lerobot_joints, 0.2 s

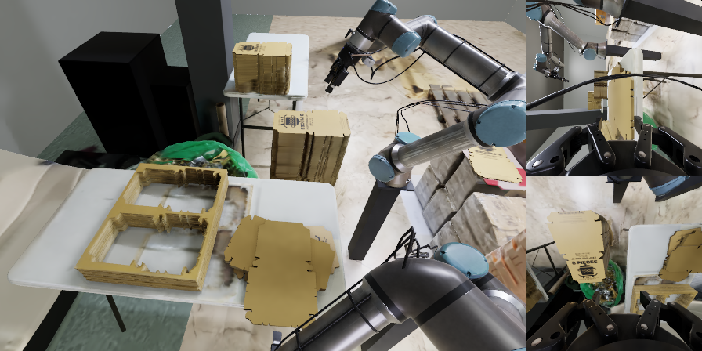R joints 46 -126 110 -94 -71 -39, 371 -323 426, 45 2 -89, 2 100 3, 80. L joints 123 -42 74 -57 -144 70, 504 494 97, -2 -97 -24, 0 24 -97, 65. Camera 519 698 948, 7 -70 -71, -100 -10 0
{"right_j1.pos": 46.3, "right_j2.pos": -126.0, "right_j3.pos": 110.2, "right_j4.pos": -93.5, "right_j5.pos": -71.2, "right_j6.pos": -39.1, "right_grip.pos": 91, "left_j1.pos": 122.5, "left_j2.pos": -41.7, "left_j3.pos": 74.0, "left_j4.pos": -56.7, "left_j5.pos": -143.8, "left_j6.pos": 69.7, "left_grip.pos": 75}

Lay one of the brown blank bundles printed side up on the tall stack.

{"right_j1.pos": 53.2, "right_j2.pos": -115.6, "right_j3.pos": 103.8, "right_j4.pos": -84.5, "right_j5.pos": -70.3, "right_j6.pos": -20.5, "right_grip.pos": 70, "left_j1.pos": 122.3, "left_j2.pos": -34.2, "left_j3.pos": 72.3, "left_j4.pos": -44.9, "left_j5.pos": -147.6, "left_j6.pos": 84.3, "left_grip.pos": 75}
